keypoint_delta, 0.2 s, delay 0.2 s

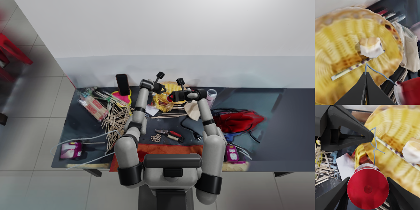R 81 1076 683, -57 70 42, 81 43 39, 48. L 30 1105 750, 69 69 21, 63 -43 -65, 0. Camera 1221, -2 87 50, 100 2 0

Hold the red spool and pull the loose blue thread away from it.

R502503490511507502493497492 L500497501499499502498499502
